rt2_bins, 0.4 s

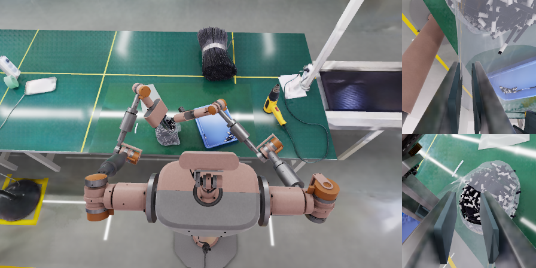R 520 192 201, 21 73 -65, 55 -63 -54, 19. L 481 236 172, -25 -40 -88, 93 -36 -10, 8. Camera -189 6 1354, 47 3 -88, 3 -100 -1

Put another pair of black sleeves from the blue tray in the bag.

0 122 110 133 128 128 128 197 128 128 128 128 128 128 166
